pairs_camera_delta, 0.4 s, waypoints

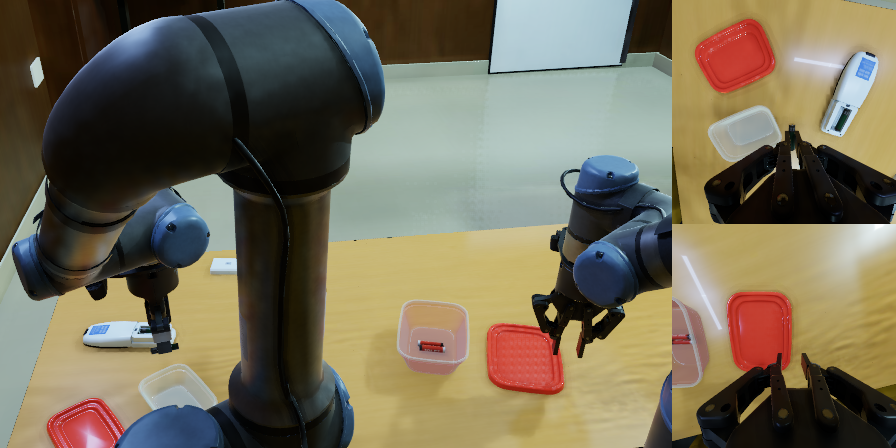R 369 196 1073, 0 86 51, 98 9 -15, 32. L -273 190 1072, 0 86 51, -30 -49 82, 9. Camera 775, 0 -86 -51

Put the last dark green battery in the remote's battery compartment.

R: position x=+0 y=+0 z=+0 grip=-1 | L: position x=-40 y=-35 z=+64 rotation rx=+0.0 ry=+15.9 rz=+9.5 grip=-9
